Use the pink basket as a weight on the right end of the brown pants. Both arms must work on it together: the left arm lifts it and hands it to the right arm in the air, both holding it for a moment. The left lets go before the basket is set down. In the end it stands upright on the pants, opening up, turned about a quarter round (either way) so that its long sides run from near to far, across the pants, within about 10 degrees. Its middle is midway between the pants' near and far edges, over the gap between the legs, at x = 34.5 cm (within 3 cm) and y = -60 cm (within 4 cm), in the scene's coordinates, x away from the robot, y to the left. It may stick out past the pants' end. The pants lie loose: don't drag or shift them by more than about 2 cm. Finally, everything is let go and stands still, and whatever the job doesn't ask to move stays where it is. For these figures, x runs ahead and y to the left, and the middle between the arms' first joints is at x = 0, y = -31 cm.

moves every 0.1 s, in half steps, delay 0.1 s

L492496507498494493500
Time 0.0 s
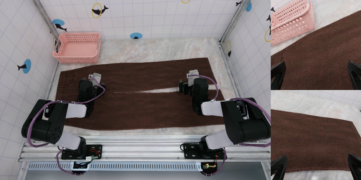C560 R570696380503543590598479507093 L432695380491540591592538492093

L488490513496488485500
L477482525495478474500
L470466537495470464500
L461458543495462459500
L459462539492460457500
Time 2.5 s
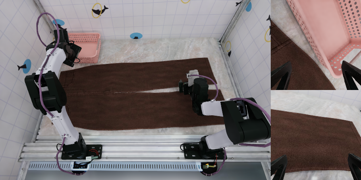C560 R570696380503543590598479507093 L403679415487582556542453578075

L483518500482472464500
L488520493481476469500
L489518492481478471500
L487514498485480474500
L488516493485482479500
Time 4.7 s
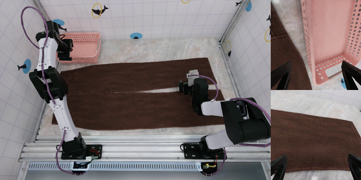C560 R570696380503543590598479507093 L397680421501589545504455589075

L494512491492496497500
L495508494
L498504496
hold
hold
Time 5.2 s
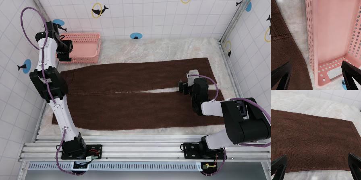C560 R570696380503543590598479507093 L396682420501591542502458591075

hold
hold
L498522506500500500487
L495544514500500500487
L494570525500500500485
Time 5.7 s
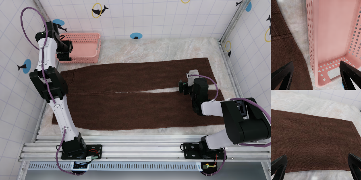C560 R570696380503543590598479507093 L396682420501591542502458591066

L493592537503500500492
L495578534
L497568538504500501495
L498554543509500502495
L499540542510500503500
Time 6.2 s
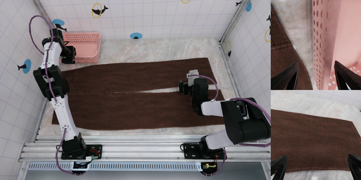C560 R570696380503543590598479507093 L395697423502592538501462592052

L501526538510500503500
L502506531510502503460
L503494527512502504460
L503492522510502503468
L506494519508502503487
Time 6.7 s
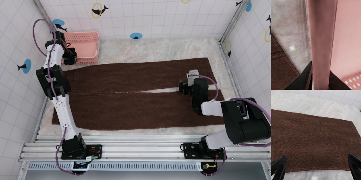C560 R570696380503543590598479507093 L394703425502592539500461592009

L506492519509502504495
L506492519508502503495
L504490518508502503495
L504464511510506503495
L504438501509508502495
L510412490508514503495
L513386480509518504495
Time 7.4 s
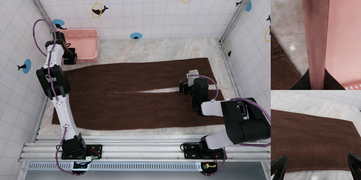C560 R570696380503543590598479507093 L395703425503593538501462593005

L513366475512522504495
L529358467515530506495
L545348463518538506495
L539366477520532507495
L544392478518532506495
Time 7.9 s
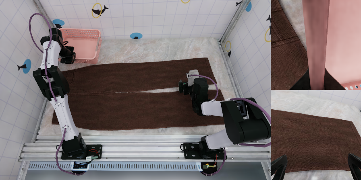C560 R570696380503543590598479507093 L398689417507594534513465593005

L557428470511536506495
L579448457506544505495
L581446465509542504495
L587436467514546505495
L587430470518548506495
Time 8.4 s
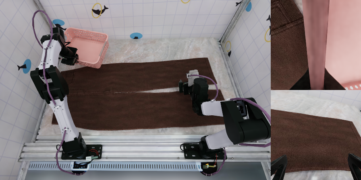C560 R570696380503543590598479507093 L406688410511595528528470591005

L572434473518542506495
L577438473518546506495
L581442471516548505495
L572448473516542502495
R490480493498500503500 L580448469516544502495
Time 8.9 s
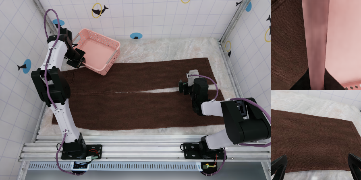C560 R570696380503543590598479507093 L420686402515596523552473581005

R482460487494500505500 L583448462513546502495
R483454485495502506500 L572450466513542502495
R472432484494502511495 L574448467514542501495
R467430481489504512495 L570452462512540501495
R463426473483506513500 L572456456510540500495
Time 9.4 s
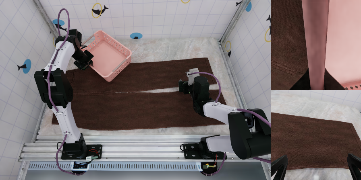C560 R567689377500545589598482509090 L431685396518597519567474569005

R461426469482508514500 L576456454510542500495
R463438463478510513500 L578458451507544500495
R464446458475510514500 L577458450507544500495
R460448456473510513493 L575460449507544500495
R459444455475512514493 L573462445506542499495
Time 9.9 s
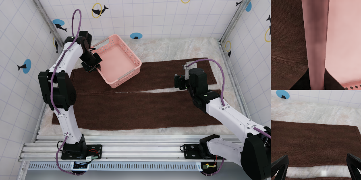C560 R557673373496551586599491510087 L443685390520597513582476552005

R456442455478512513500 L570460445506542499495
R454448454478512513495 L570460445506542499495
R454452454478512513495 L569462444504542501495
R452456457478514513500 L568464441504542501495
R450468460476514512500 L566466442504540501495
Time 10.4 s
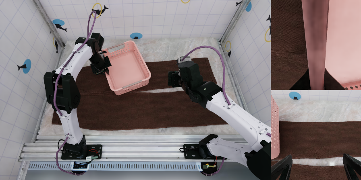C560 R543660367490559580599503510078 L456684382520598506592479532005

R453480463478514509500 L558466446504536501495
R462488467480514507500 L546466452504532501495
R477490473485514504500 L533466459506526499495
R484490481488512503494 L526464465506522499495
R487490483490510503494 L524464468506520499495
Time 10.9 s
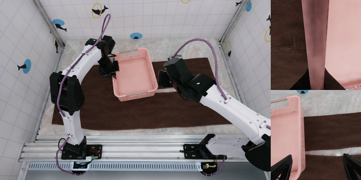C560 R532656361487567573599511507077 L466685376520598501597481516005

R487490488493510502500 L523464469506518499495
R488490489494508501500 L521464471506516499495
R489488492497508500500 L518464476507516498495
R493488492497508500500 L515464479508514499495
R492488494497506500500 L516464482508514499495
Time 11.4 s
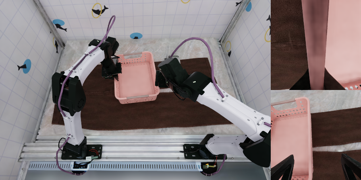C560 R528655359487570571599513505072 L469685373519598498598482510005

R492488494497506500500 L517464480508514499495
R492490494498506499500 L516464482508514499495
R496492495 L512464484510512497495
R502492497500506497500 L510464487508510496495
R506490499500506497500 L506464489508508496495
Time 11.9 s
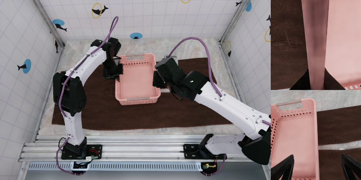C560 R526655358486571570599515504072 L471685371518598497598482506005

R506490499 L506462489508508496495
R504490501 L506462489508506496495
R504492501 L507462490508506496495
R504490501 L507464490510506497495
R504490501 L507464490510506497495
R504490501 L507464490510506497495
R504490501 L507464490510506497495
R504490501 L507464490508506496495
R504490501 L506464492508506496495
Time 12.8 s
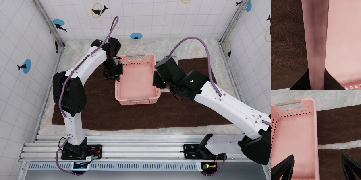C560 R526655358487571569599515503072 L471684371518598497598482505005

R504492498 L503470492508506496495
R504498498 L504478495505504496495
L504482495504504498495
L504484495
L502484497
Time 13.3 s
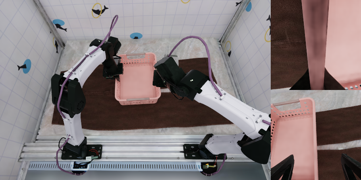C560 R526654358489571570599514502072 L471682370518598498598482504005

L502484497
L502484497
L502484497
L502484497
L502484497
L504486498
L503492500
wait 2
